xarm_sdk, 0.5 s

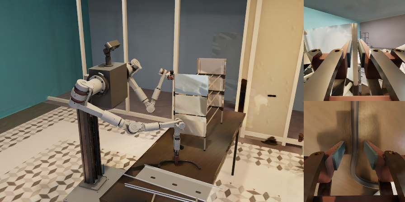R 523 0 17, -1 0 -100, 35 -94 0, 39. L 420 268 569, 41 -90 14, -90 -42 -5, 13. Camera 944 -1679 1114, -32 88 -34, 94 34 0
right.set_servo_cartesian([523.3, 0.4, 17.2, 180.0, 0.5, 20.6])
right.set_gripper_position(427)
left.set_servo_cartesian([420.4, 267.7, 568.7, -20.7, -81.2, 135.5])
left.set_gripper_position(136)

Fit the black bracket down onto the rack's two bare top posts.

right.set_servo_cartesian([523.7, -7.5, 76.8, 179.7, 0.5, 27.0])
right.set_gripper_position(436)
left.set_servo_cartesian([420.5, 267.8, 568.8, -20.0, -81.2, 134.9])
left.set_gripper_position(0)
